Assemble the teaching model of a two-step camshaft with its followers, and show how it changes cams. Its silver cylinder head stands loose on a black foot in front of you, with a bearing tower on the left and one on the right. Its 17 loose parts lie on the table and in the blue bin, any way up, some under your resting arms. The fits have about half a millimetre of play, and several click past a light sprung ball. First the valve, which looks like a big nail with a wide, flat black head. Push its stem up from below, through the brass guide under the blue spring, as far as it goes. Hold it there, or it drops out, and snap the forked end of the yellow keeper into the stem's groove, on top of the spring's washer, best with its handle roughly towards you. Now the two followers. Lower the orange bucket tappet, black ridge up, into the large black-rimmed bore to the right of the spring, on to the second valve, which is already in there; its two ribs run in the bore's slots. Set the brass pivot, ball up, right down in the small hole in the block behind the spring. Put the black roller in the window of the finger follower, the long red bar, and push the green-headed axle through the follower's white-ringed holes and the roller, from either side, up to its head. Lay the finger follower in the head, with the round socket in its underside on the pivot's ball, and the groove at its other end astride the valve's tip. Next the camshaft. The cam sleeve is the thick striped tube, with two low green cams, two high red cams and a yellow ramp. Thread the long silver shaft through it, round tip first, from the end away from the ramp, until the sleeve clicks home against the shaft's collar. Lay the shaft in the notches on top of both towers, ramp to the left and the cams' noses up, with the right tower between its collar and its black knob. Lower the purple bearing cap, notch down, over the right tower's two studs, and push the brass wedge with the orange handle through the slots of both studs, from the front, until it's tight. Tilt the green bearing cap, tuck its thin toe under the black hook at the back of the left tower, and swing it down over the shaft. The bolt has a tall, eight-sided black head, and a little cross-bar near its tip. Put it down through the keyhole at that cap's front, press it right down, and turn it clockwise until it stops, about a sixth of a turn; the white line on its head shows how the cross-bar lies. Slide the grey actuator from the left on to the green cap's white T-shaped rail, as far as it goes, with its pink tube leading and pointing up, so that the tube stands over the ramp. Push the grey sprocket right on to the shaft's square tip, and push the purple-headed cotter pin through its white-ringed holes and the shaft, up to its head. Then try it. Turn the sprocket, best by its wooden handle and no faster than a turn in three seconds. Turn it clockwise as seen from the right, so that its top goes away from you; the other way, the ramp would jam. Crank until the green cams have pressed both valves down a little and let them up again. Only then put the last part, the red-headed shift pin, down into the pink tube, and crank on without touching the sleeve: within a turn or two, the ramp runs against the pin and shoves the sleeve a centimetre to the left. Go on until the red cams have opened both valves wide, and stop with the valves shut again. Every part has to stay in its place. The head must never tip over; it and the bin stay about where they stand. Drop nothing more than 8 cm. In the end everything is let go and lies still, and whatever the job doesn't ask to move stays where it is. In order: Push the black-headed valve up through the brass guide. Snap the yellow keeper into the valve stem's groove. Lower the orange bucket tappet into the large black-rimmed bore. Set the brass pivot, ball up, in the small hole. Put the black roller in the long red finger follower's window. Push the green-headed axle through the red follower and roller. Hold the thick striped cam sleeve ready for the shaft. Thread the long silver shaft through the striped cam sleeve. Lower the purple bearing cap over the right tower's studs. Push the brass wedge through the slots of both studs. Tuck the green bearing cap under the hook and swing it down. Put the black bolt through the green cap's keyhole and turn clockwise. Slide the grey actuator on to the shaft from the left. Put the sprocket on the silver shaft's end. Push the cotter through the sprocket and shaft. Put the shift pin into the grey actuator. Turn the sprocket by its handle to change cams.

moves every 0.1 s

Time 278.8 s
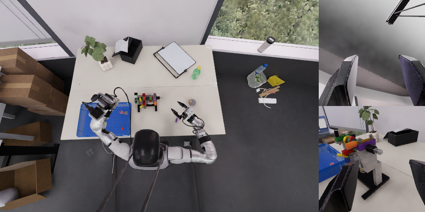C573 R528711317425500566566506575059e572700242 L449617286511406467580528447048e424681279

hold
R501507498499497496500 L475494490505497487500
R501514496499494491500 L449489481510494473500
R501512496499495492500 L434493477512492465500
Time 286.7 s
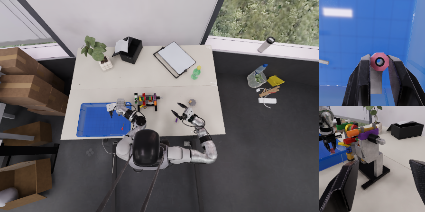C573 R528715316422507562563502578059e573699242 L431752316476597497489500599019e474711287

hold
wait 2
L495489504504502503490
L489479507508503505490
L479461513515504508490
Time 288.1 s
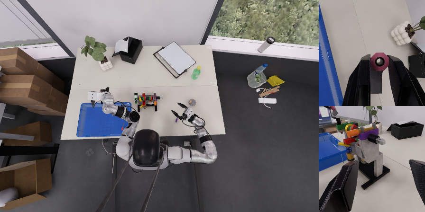C573 R528715316422507562563502578059e573699242 L410703337449561560523443579019e463700293

L500425532523518522490
L508424528521520524490
L516423527520521525490
L525426523519523527490
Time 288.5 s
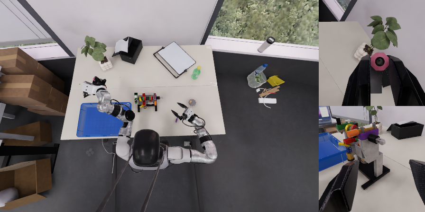C573 R528715316422507562563502578059e573699242 L411676346451528582556437554019e455696294

L534428522517525528490
L543433518515527530490
L552439517512529532490
L563451513509532534490
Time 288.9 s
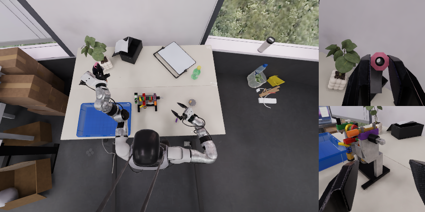C573 R528715316422507562563502578059e573699242 L425652351474497597588458522019e447691293

L572462511506534536490
L574479506501535535490
L570492502498534533490
L568509499493534531490
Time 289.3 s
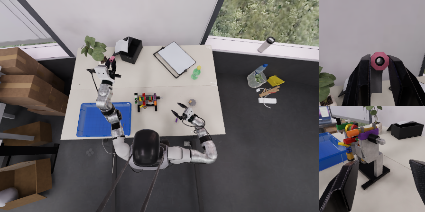C573 R528715316422507562563502578059e573699242 L449645353516494599599501484019e439685290

L562518495492532529490
L553528491489531526490
L548534488487530525490
L539541483485529523490
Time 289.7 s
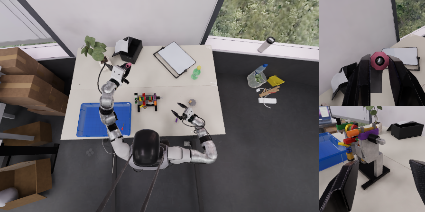C573 R528715316422507562563502578059e573699242 L466656350547520586581529449019e435680287

L534545480483529522490
L525550476481529522490
L520552473480529521490
L509558471477528521490
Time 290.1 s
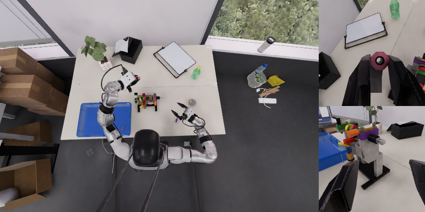C573 R528715316422507562563502578059e573699242 L475676341561555556548531418019e433679285

L501559469476527522490
L490558469474524520490
L483554470474521518490
L484537479480514512490
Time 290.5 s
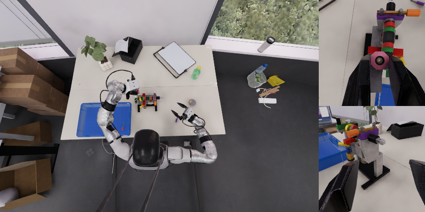C573 R528715316422507562563502578059e573699242 L470698331551584518518510402019e433679285

L489521486487509506490
L497506491493506500490
L501501494496505497490
L505495497499503496490
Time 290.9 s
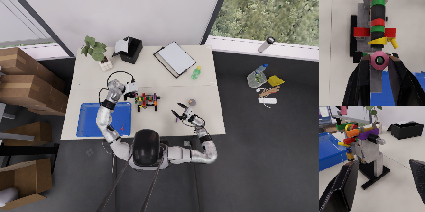C573 R528715316422507562563502578059e573699242 L466705328544589505512500401019e433677284

L507492499501502495490
L508489500502502494490
L508488501502502494490
L508488501503502494490
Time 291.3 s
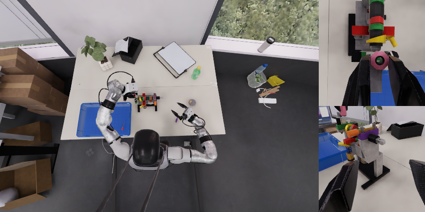C573 R528715316422507562563502578059e573699242 L466705328544590504511499401019e433677284

L509488501503502494490
L508491500502502495490
L505494500502501497490
L503497500
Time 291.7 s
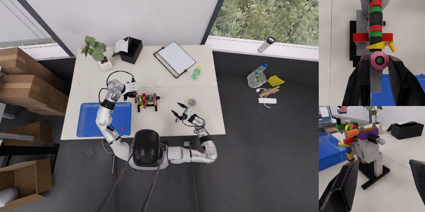C573 R528715316422507562563502578059e573699242 L468703328548588505510500400019e433677284

hold
hold
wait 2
L499504500
L499508500
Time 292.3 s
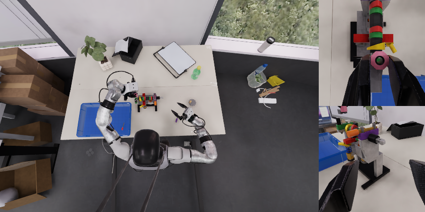C573 R528715316422507562563502578059e573699242 L468703328549587505510500400019e432677284

L500511500
L500511500
L500511500
L500511500e497499497
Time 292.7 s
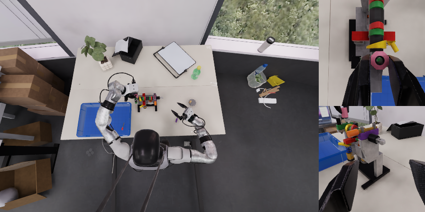C573 R528715316422507562563502578059e573699242 L468707328549587505510500401019e431679284

L503508500e500496498
L505507499
L504505499
L503502500
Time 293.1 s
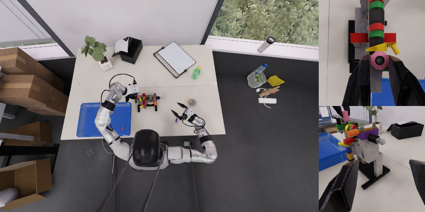C573 R528715316422507562563502578059e573699242 L469709328549587505510500400019e431678283

hold
hold
hold
hold
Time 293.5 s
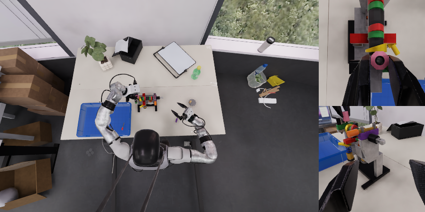C573 R528715316422507562563502578059e573699242 L469710328549587505510500400019e431678284

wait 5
L502500500
L503500500
L503500500
L503500500
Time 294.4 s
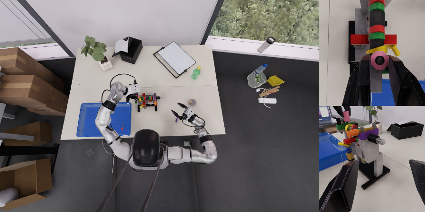C573 R528715316422507562563502578059e573699242 L470709328548587505510500401019e432678284

L503500500
L504500500
L503500500
L502500499e501495498
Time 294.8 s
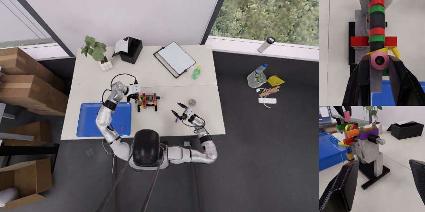C573 R528715316422507562563502578059e573699242 L471709329548587505510501401019e432677284

Le500495498
hold
hold
hold
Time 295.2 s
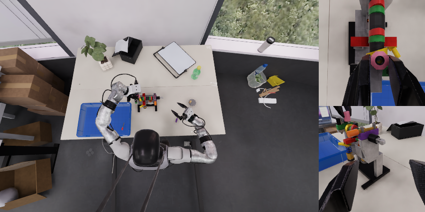C573 R528715316422507562563502578059e573699242 L471709329548587505510501401019e433676284

L502500500
L503500500
L504500500
L505500500
L505500500
L504499500
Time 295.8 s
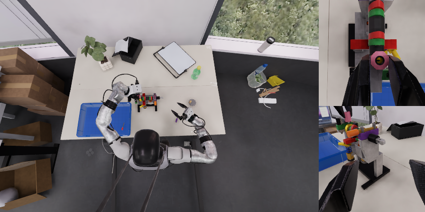C573 R528715316422507562563502578059e573699242 L472710329548587505510501400019e433676284

L504499500
L504499500
L505499500
L505499501
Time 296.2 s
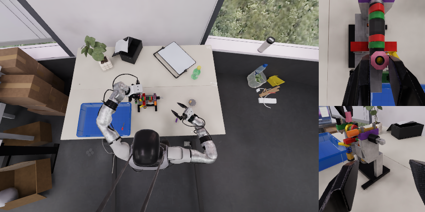C573 R528715316422507562563502578059e573699242 L473710329548587505510501400019e434676284

L504499500
L502499500
hold
hold
hold
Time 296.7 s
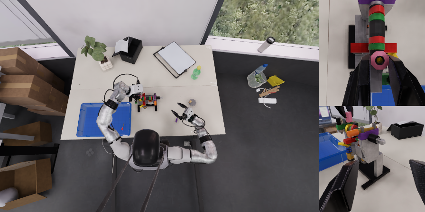C573 R528715316422507562563502578059e573699242 L474710329548587505510500401019e434676285

hold
L501500500
L499501500
L499501500500500500519
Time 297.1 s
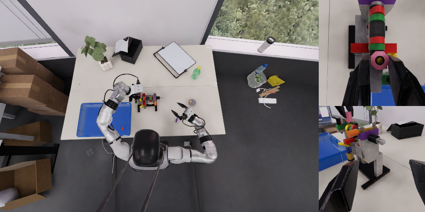C573 R528715316422507562563502578059e573699242 L474709329549587505510500400021e434676285

L499501500500500500519
L499501501500499500514
L498501501
L498501501
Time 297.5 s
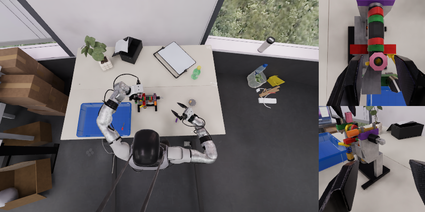C573 R528715316422507562563502578059e573699243 L474709329549587505510500400037e434676285

L498501501
L498501501
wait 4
R503504502500498493524 L497498500
R507508504500496485524 L496494500
R515518508499493470513 L493487500
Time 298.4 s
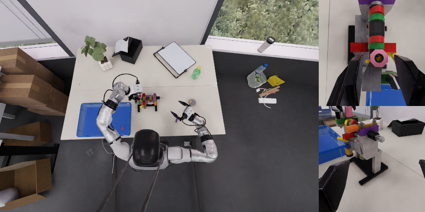C573 R529715316421515559559495580082e573697244 L473709329550587505511499401037e434676284

R521526510498491459500 L492482499
R525530511498490455500 L489479500501501501524
R527532510497491455500 L487479499500500502524
R529534508495493457500 L479479502502497497513
